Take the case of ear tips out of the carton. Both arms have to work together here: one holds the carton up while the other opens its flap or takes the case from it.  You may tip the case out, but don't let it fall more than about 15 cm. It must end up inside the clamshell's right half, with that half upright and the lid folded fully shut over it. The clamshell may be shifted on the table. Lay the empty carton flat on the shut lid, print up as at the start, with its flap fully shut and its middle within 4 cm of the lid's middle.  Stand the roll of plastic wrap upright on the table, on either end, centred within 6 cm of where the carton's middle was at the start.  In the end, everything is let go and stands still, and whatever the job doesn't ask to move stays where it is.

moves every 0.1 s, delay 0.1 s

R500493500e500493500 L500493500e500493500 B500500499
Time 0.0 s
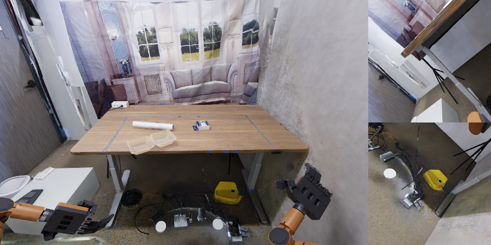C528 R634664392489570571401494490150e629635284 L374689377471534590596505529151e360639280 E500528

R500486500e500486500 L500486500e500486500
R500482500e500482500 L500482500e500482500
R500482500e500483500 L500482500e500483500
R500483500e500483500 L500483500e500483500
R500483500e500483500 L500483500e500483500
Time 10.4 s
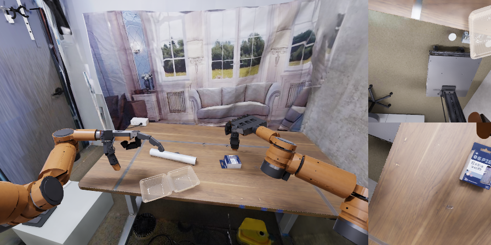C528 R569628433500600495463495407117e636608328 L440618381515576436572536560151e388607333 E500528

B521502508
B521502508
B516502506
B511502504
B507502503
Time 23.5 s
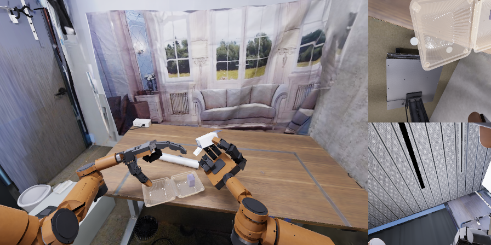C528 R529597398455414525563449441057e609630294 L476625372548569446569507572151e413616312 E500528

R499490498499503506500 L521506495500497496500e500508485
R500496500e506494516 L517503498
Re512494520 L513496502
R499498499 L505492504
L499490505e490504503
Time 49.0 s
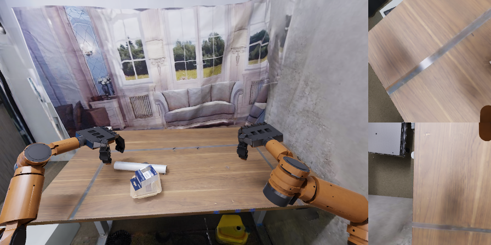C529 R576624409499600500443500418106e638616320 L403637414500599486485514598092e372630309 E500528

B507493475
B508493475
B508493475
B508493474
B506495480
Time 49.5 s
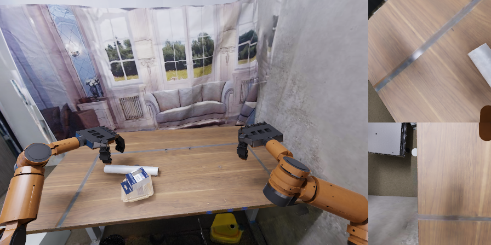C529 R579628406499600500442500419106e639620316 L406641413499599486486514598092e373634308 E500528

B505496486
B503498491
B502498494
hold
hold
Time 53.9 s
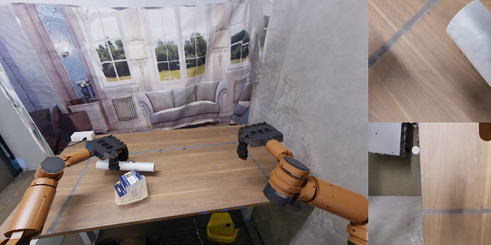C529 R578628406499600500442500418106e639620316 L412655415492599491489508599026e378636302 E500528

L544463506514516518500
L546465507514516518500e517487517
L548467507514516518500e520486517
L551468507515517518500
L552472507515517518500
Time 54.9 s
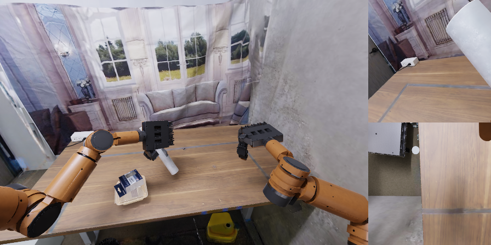C529 R578628406499600500442500418106e639620316 L465624423447556564560472574026e394617322 E500528

L557487506514516518500
L557487507514516518500
L555489506513515517500
L553488505513515517500
L540499504510511512500
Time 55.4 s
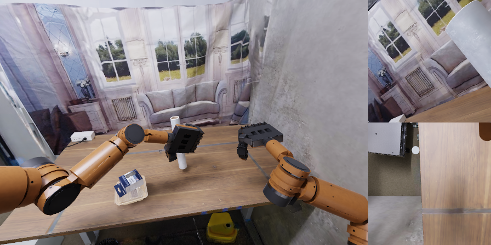C529 R578628406499600500442500418106e639620316 L496618427459515590588482544026e410600327 E500528

L528509502506507507500
L514513500502504504500
L504510499
L500506500
hold
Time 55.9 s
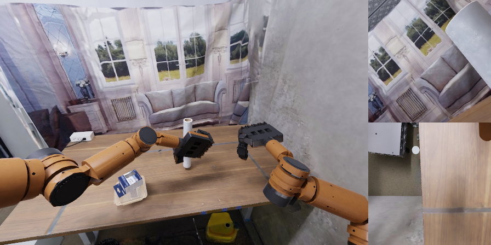C529 R578628406499600500442500418106e639620316 L506622428467504594594488533026e419591326 E500528

hold
hold
L502503500
L504506501501499499500
L504507500
L502510499
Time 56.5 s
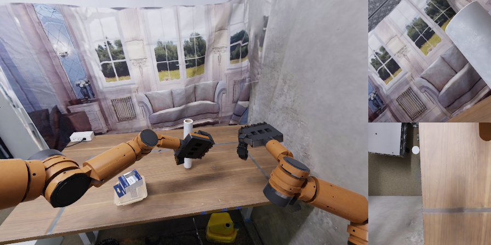C529 R578628406499600500442500418106e639620316 L507624428466503594593487534026e420591325 E500528

L501507500
L500504500
hold
hold
hold
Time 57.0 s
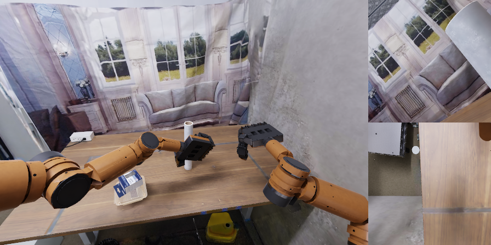C529 R578628406499600500442500418106e639620316 L507626428466503594593487534026e421591324 E500528

hold
L500501500
L500502500
L500503500
L500500500
L500500500
L500500501
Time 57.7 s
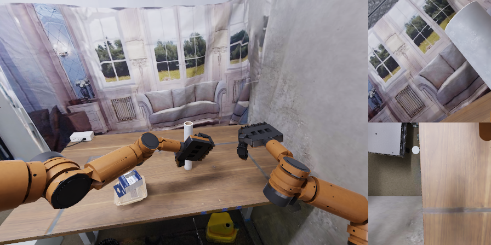C529 R578628406499600500442500418106e639620316 L507627428466503594593487534026e421591324 E500528

L500499500
L501498499
hold
hold
L500500500500500500540
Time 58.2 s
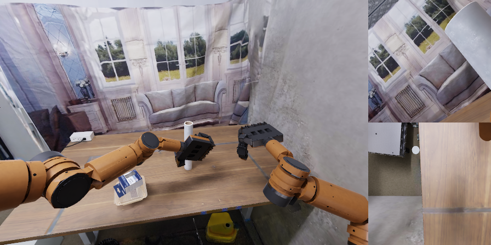C529 R578628406499600500442500418106e639620316 L507626428466504594593487534026e421590324 E500528

L500500500500500500540
L500500500500500500538
L500500500500500500527
L500500500500500500506
hold
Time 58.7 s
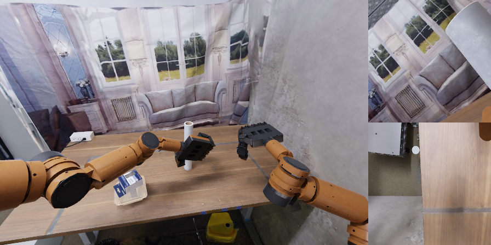C529 R578628406499600500442500418106e639620316 L507626428466503594593487534091e421591324 E500528

hold
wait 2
L501499494500500500507
L501499488500500500507
L505500475501501501505
L510500463
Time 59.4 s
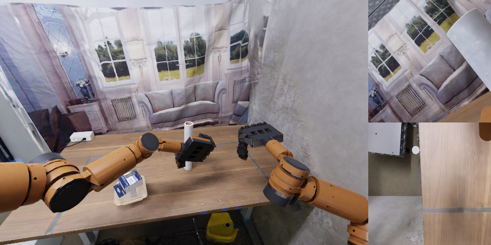C529 R578628406499600500442500418106e639620316 L508626423466504594593487534099e419595323 E500528

L503493459
L493485458
L487485469
L484486479
L488490487
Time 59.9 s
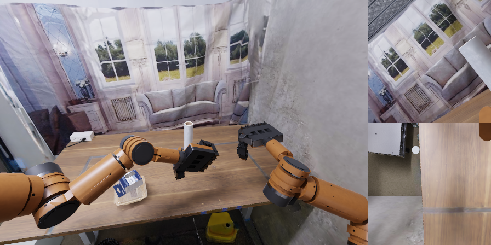C528 R575627406499600500443500418106e636620316 L502620403466504594593487535101e407607320 E500528

L493494493
L497498496e494499504
Le496497504
hold
hold
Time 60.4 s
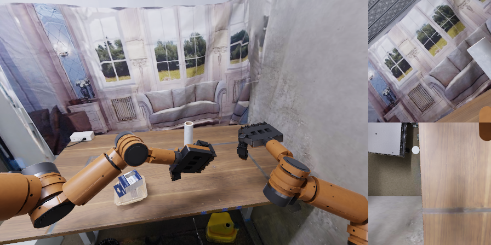C529 R578628406499600500442500418106e639620316 L503618400466503594593488534101e406609322 E500528

hold
hold
hold
hold
hold
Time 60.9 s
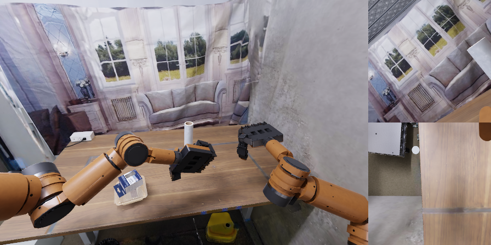C529 R578628406499600500442500418106e639620316 L503618400466503594593488534101e406609322 E500528

hold
hold
hold
hold
hold
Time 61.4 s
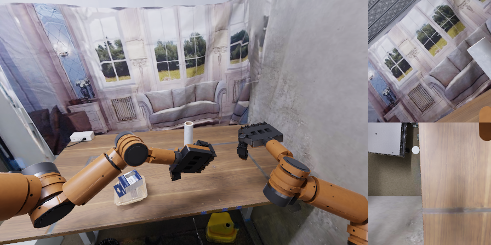C529 R578628406499600500442500418106e639620316 L503618400466503594593488534101e406609322 E500528

hold
hold
hold
hold
hold
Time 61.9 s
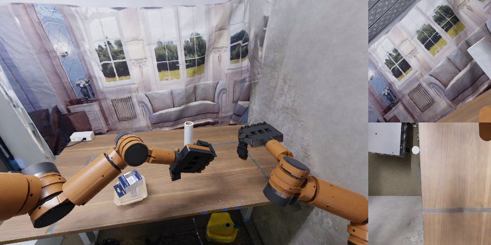C529 R578628406499600500442500418106e639620316 L503618400466503594593488534101e406609322 E500528

done
